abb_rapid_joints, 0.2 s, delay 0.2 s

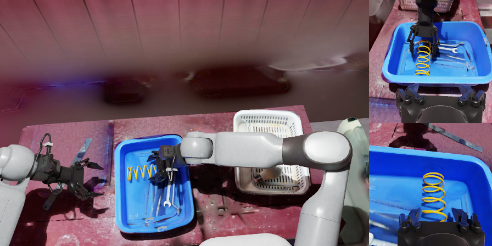R joints 45 68 -85 99 79 -31 -18, 443 163 34, 9 57 -82, 99 5 14, 69. L joints 101 7 -76 -99 -41 14 83, 379 307 138, 3 -62 -78, -100 -5 0, 88. Camera 66 37 1094, 47 -2 -88, -8 -100 -2
T_ROB_R: MoveAbsJ [44.8,67.7,-85.3,99.2,79.1,-31.2,-17.7], vmax, fine, tool0;
T_ROB_R: g_MoveTo 68.7;
T_ROB_L: MoveAbsJ [100.7,6.7,-75.6,-99.0,-41.3,13.9,82.9], vmax, fine, tool0;
T_ROB_L: g_MoveTo 88.5;

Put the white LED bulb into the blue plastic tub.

T_ROB_R: MoveAbsJ [46.2,66.9,-84.9,99.6,79.4,-31.7,-18.8], vmax, fine, tool0;
T_ROB_R: g_MoveTo 70.2;
T_ROB_L: g_MoveTo 89.0;
